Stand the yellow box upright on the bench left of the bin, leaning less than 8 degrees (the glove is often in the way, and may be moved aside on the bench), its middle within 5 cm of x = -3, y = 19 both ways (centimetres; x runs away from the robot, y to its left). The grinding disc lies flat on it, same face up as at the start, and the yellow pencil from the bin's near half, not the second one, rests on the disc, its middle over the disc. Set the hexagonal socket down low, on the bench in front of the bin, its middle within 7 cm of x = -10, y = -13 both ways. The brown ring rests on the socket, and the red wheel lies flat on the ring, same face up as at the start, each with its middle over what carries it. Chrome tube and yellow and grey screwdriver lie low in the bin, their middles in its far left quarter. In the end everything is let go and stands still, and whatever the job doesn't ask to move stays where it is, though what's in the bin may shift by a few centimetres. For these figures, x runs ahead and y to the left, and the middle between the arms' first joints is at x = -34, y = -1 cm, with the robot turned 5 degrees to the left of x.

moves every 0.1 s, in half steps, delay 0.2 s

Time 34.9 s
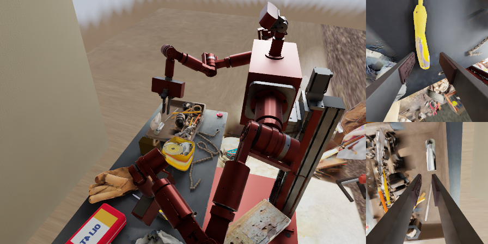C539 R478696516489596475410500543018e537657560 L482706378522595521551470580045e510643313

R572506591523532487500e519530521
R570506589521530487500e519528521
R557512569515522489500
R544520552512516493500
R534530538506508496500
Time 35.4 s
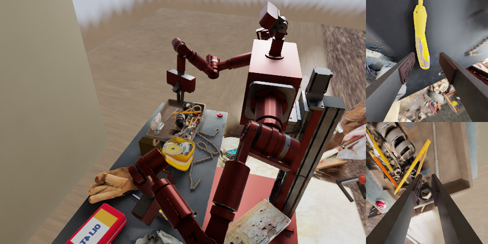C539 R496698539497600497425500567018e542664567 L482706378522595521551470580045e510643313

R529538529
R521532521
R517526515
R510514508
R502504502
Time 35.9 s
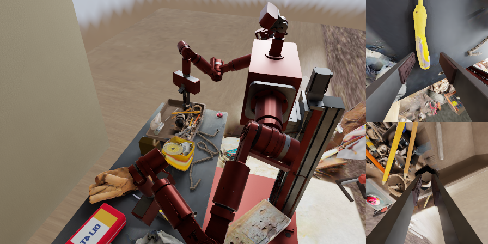C539 R504705548500600500429500571018e548671572 L482706378522595521551470580045e510643313

hold
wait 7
R500504500
hold
hold
hold
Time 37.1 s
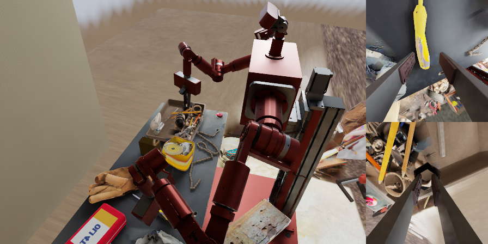C539 R505707548500600500429500571018e549672572 L482706378522595521551470580045e510643313

R502502500
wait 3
R494500500
R488500499
R488502499
R488502499
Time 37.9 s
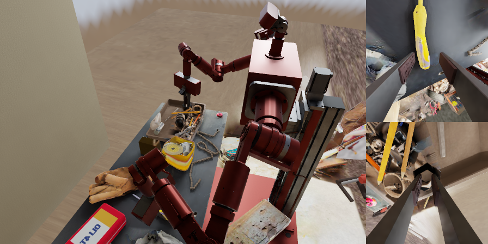C539 R504707548500600500429500571018e549672572 L482706378522595521551470580045e510643313

R490502500
R490502500
R492502500
R492500498
R492500498
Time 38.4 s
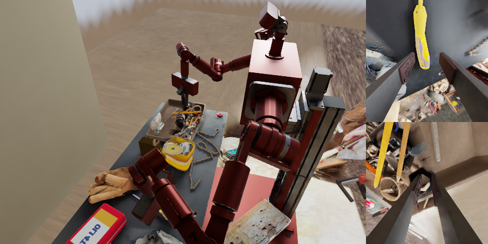C539 R501708548500600500429500571018e548671572 L482706378522595521551470580045e510643313

R494500500
R496500500
R494500500e501504486
R494500500e501504484
R496502498
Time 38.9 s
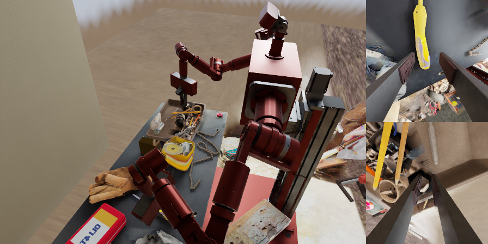C539 R500707548500600501429499571017e547670572 L482706378522595521551470580045e510643313

R496502500
R496502500
R496502500
R496500500
R494500500
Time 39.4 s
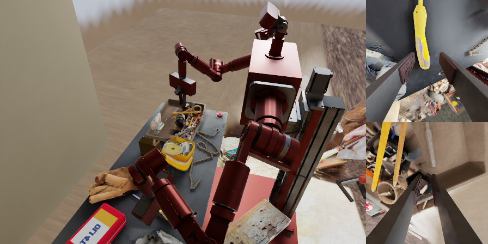C539 R498708548500600500429500571017e547670570 L482706378522595521551470580045e510643313

R494500500
R496500500
Re503504488
Re503504488
hold
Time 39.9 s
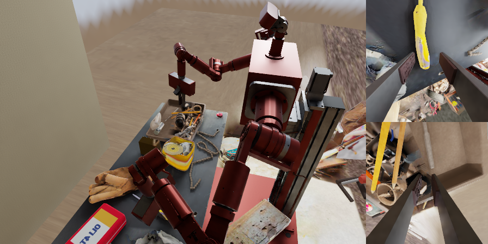C539 R497708548500600500429499571017e546670569 L482706378522595521551470580045e510643313

hold
hold
hold
hold
hold
hold
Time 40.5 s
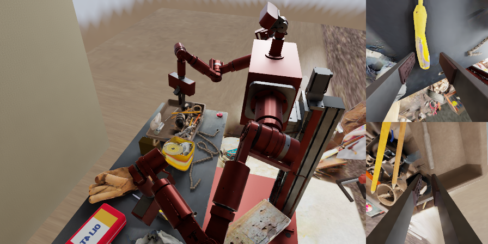C539 R497708548500600501429499570017e547670568 L482706378522595521551470580045e510643313

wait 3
R500494500
R500488500
R510488500500500500540
R520492503500500500540
R512496503500500500530
R504500500500500500510
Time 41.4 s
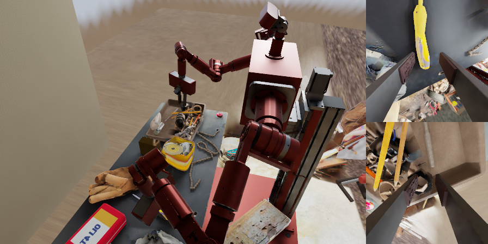C539 R498706548500600501429499570042e546670568 L482706378522595521551470580045e510643313

hold
hold
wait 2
R500500498500500500495 L500502500
R502500498500500500495 L498502500
L498502502
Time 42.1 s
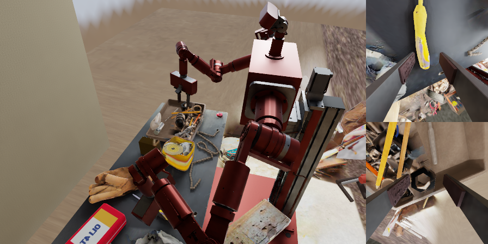C539 R500706548500600501429499570061e547670568 L482706378522595521551470580045e510643313

R502502498 L498504502
R502502496500498500500 L496504502
R502502496 L496504502
R502502498 L496504502498500502500
R504502498 L496504502
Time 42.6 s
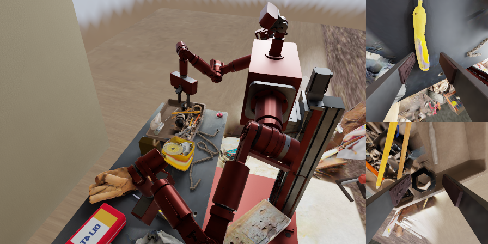C539 R500706548500600501429499570058e547671568 L481706378523595522551469580045e510644313

R504500498 L498504502e498490498
R502502498 L498504500e500490496
R500502498500498500500 L496504500
R502502498 L498504502
R502502498e504506490 L498504500
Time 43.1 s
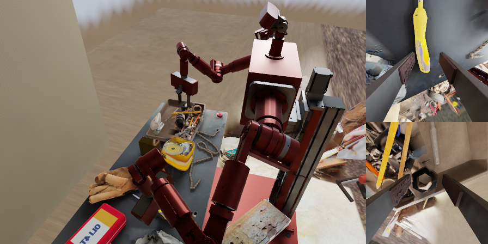C539 R501706548500600501429499570058e548671568 L481707378522595521551470581045e509643314

R502504498e505506488 L498506500500498500500
R502504498 L498506502
L498504502
R502502498 L498504500
L498506500
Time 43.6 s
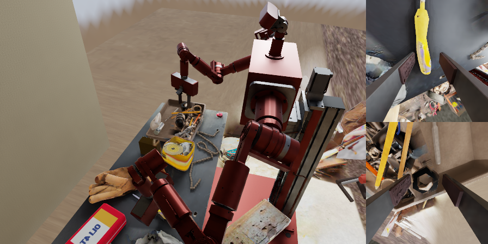C539 R501707547500600501428499569058e548672567 L480708379522595521551470581045e509644314

R502502498500498500500 L498506502e498490498
R502504498 L498504502e498488496
L498504500
R500504500 L500504500
R500504500 L500504500
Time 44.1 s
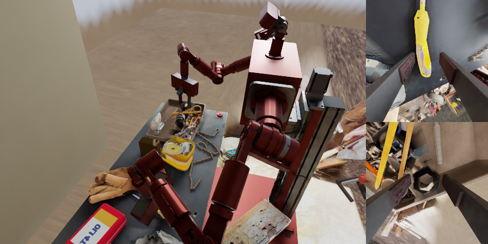C539 R501708547500600501428500569058e549673567 L480710379522595521551470581045e509643314

R500504498 L500506498
R500504498 L500506500
R500504500 L500506500
R500504500 L500506500
R500504500 L498506500
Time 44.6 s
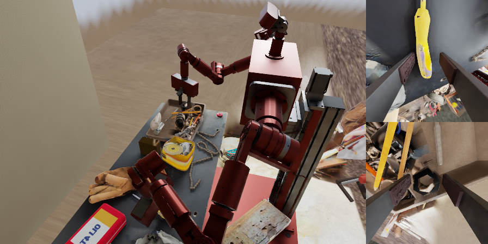C539 R501709547500600500428500569058e549673566 L480711379522595521551470581045e509643314

R502504500 L498504500
R502504500 Le498486496
R500504500 Le498484494
R500504500
R500506498
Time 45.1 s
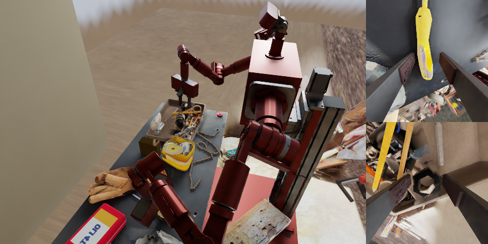C539 R501710547500600500427500569058e550674566 L480712379522595521551470581045e509643314

R500506498
R502504500
hold
R500502500500500500460 L500500500500500500460
R500500500500500500460 L500500500500500500460
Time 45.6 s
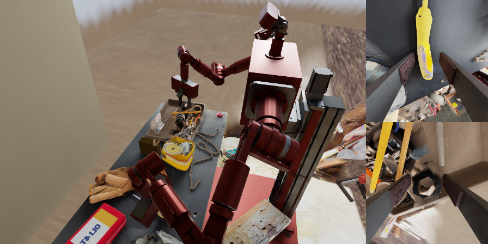C539 R501711547500600500427500569058e550674566 L480712379522595521551470581045e509642314

R500500500500500500460 L500500500500500500470
R500500500500500500460 L500500500500500500473
R500500500500500500460 L502500500500500500473
L500500500500500500473
L500502500
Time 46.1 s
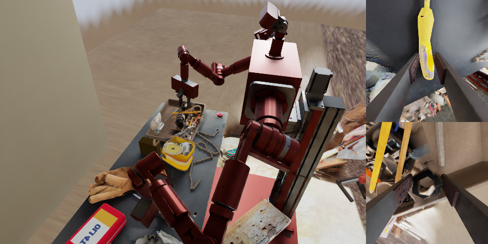C539 R501711547500600500427500569051e550674566 L480712379522595521551470581027e508641313

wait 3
R500486500 L498486494
R500470500 L497474486
R502446496 L497446488
R506428494 L496422494
R521442479500490502490 L494408508
R538462466500480502490 L493406518
R558482449500472500490 L494430538498516506490
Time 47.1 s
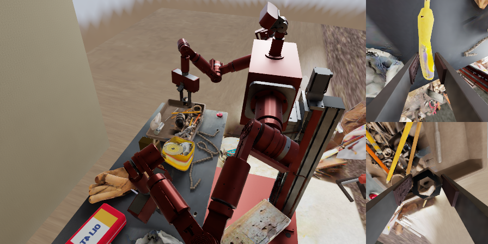C539 R503700546500600501427499568051e546670565 L479699377522595521550471581027e506636314

R571496437500468500490 L498454554494532508490
R577500431500466500490 L502472586492548510490
R577500431500466500490e511516470 L503484610491558514490
R575504435500466500490e507508486 L504488622491562514490
R571508439500466500490 L506490624489564514490
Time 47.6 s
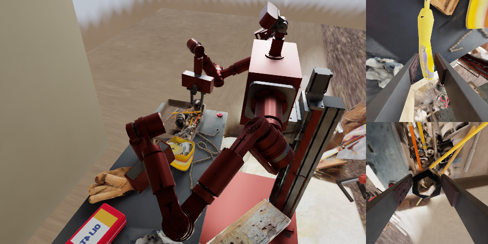C539 R520696531499600500411499546051e548673558 L479685392521597510572478566027e492637330

R556530451500480500490 L508490627489566514490
R546550462500492500490 L508490627489564514490
R533556474e527528515 L512492627497550516490e492522664
R525554481e519520529 L514494629505536516490e511536647
R512542493 L520496629509530514490
